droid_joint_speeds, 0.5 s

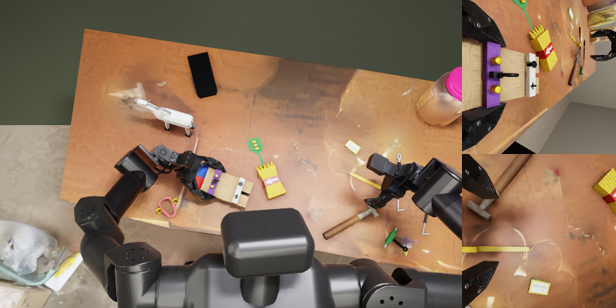R joints -122 -96 148 -114 -26 31 43, 315 -425 71, 11 22 -97, 90 -44 0, 101. L joints -35 38 -61 -61 20 -26 -71, 338 76 25, -30 -81 -51, -94 35 0, 92. Camera 13 58 1315, 32 -1 -95, -1 -100 1

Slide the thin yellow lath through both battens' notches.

[0.01, -0.05, -0.03, 0.16, 0.08, -0.14, 0.11, 0.02, 0.00, 0.00, 0.00, 0.00, 0.00, 0.00, 0.00, 0.50]
